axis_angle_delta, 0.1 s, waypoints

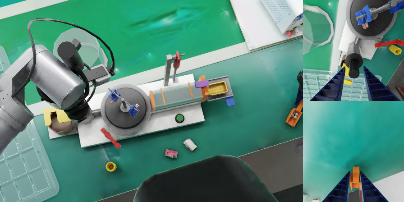R 241 -484 18, -21 26 -94, -77 -63 0, 23. L 394 148 161, 1 -3 -100, -96 -26 0, 42. Camera 138 21 1119, 22 -7 -97, -29 -96 0

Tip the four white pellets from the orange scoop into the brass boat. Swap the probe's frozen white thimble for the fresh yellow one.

right position: 0.0 -0.2 0.1; rotation: -0.60 0.63 -0.50 0.2; gripper: 0.0
left position: 0.1 0.1 -0.7; rotation: -0.27 -0.45 0.85 0.5; gripper: 3.7
